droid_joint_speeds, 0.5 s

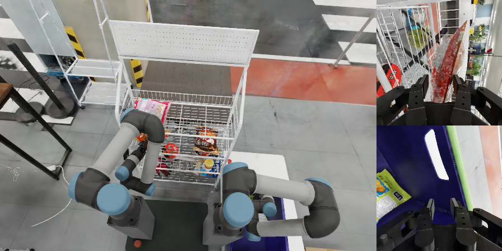R joints -272 11 116 126 -49 210, 284 -596 526, 65 -25 -72, 64 -33 70, 28. L joints -195 5 126 -292 -92 -91, 453 256 753, 91 -28 -31, 31 -8 95, 39. Camera -196 -40 1943, 57 2 -82, 8 -100 3

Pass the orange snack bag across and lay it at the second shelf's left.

[0.32, 0.16, -0.46, 0.43, -0.49, -0.21, 0.95, 0.00, 0.01, -0.14, 0.13, -0.01, 0.00, 0.54]
